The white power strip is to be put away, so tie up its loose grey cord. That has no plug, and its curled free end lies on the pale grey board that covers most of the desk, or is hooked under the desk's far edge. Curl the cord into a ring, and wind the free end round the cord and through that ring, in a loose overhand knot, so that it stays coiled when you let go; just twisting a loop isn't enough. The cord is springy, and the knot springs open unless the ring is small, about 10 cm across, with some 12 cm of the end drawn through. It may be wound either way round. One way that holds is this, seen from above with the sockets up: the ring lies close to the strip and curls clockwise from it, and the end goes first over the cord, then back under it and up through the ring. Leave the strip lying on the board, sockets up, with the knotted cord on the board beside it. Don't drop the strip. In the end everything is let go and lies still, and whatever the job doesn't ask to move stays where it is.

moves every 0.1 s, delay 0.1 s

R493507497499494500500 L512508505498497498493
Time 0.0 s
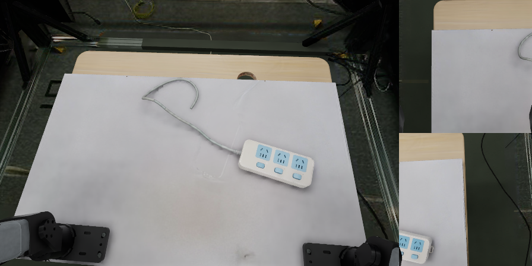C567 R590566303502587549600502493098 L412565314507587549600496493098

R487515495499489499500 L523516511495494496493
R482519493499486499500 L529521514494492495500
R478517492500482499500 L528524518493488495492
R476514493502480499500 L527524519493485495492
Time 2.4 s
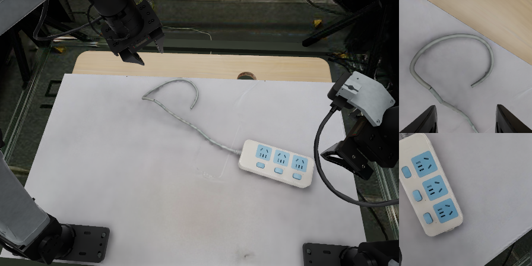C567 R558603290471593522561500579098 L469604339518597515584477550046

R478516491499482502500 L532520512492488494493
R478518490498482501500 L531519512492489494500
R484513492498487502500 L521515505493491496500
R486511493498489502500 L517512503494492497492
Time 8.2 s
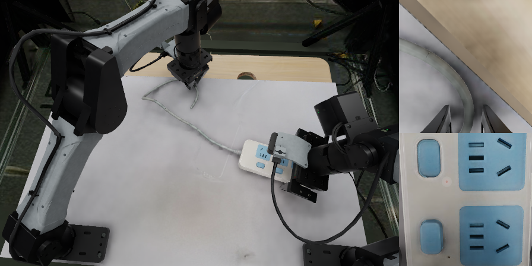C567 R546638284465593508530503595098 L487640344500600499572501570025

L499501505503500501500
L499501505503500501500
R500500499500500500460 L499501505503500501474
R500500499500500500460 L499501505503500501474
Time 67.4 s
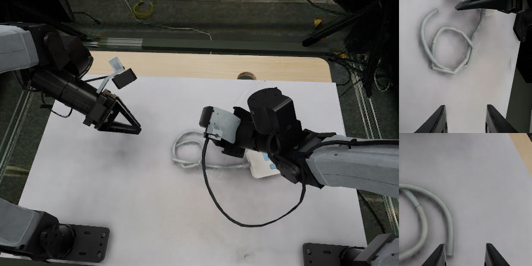C567 R501621308425553540526468591036 L459610302581555480537426444035

R528475477496499497510 L482472514497473499510
R528478475495499496507 L482472514497473499507
R528478475495499496510 L482472515498473499509
R528477476494499496507 L482471515498473499506
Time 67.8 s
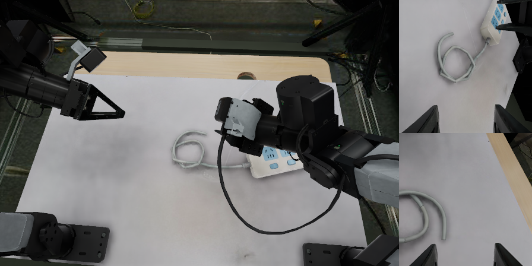C567 R507611304425553540526467591047 L453602306584555499549425455046

R520487481495499497500 L489481511499481499500
R511495487496498497500 L495491507498489499500
R504502491496498498500 L500499504498495499500
R503502494497499498500 L500501503499497499500
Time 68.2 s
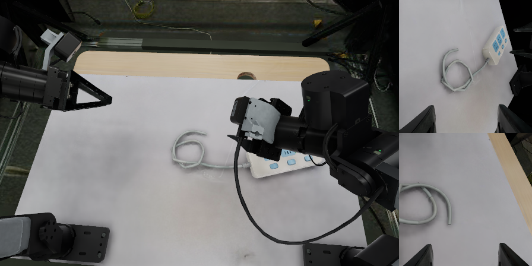C567 R512608300426557537524470592050 L450597308583555510555424465049

R501498497 L500501503
R501496498 L500501503
R500496499 L500501502
R500496499
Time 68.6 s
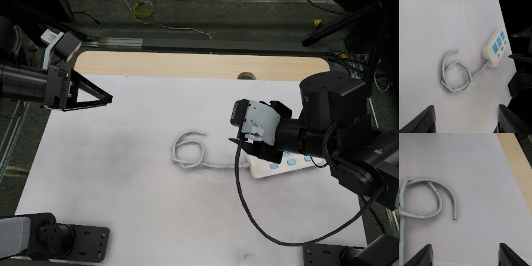C567 R512609299427558536524472593050 L450597308583555511555424466049

R500496500
R500496500
R499497501
hold
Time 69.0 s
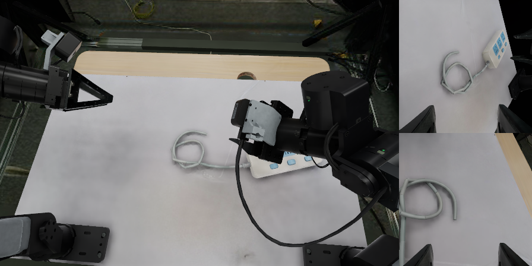C567 R512608299427557537524471593050 L450598309583554512555424466049

hold
hold
hold
hold
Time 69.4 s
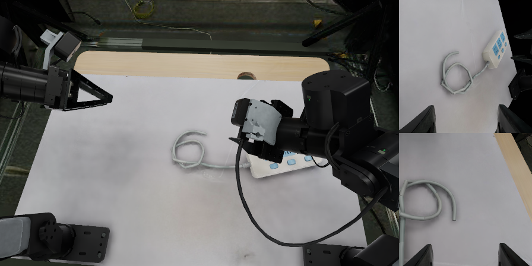C567 R512608299427557537524471593050 L450597309583554512555424465049

hold
hold
hold
hold
